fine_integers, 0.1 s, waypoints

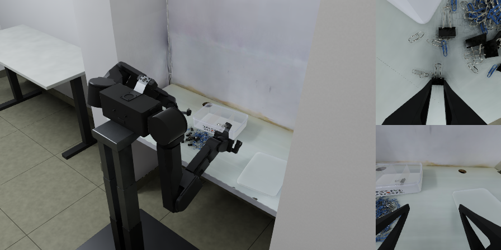R 443 -231 120, 93 0 -36, 0 -100 1, 99. L 457 169 16, 11 -12 -99, -76 -65 -1, 24. Camera -818 -1002 1214, 63 53 -56, 65 -76 0
44346,-23147,11978,25857,57,17746,9937,45651,16856,1581,27939,-12776,2349,2355

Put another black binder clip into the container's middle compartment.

44346,-23146,11978,25858,57,17746,9930,45580,16682,4055,27765,-12907,2496,0
